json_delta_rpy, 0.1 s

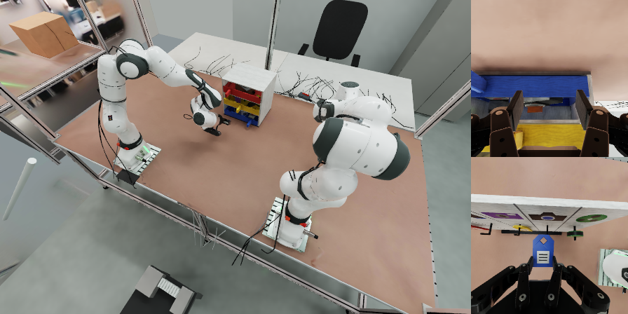R 407 -582 234, 2 -18 -98, -100 -10 0, 47. L 441 103 92, 76 -4 -65, 5 100 0, 60. Camera -466 -403 1069, 53 25 -81, 43 -90 0

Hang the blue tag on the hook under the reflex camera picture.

{"right": {"position": {"x": -0.2, "y": 0.0, "z": -3.1}, "rotation": {"roll": 0.2, "pitch": 0.2, "yaw": 0.0}, "grip": 0.09}}
